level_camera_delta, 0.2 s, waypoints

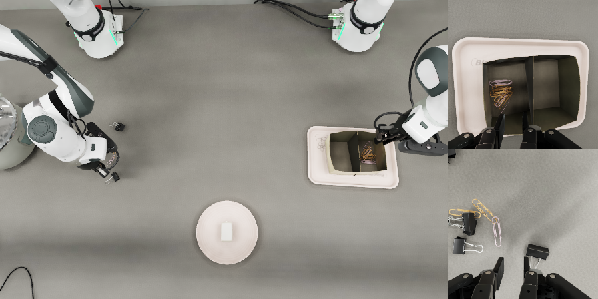R -470 992 288, 0 100 0, 75 0 -66, 29. L 458 895 342, -21 98 1, -98 -21 5, 26. Camera 1035, -4 94 34, 100 4 0

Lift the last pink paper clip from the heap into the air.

R489493521500491500499 L500500500500500500499
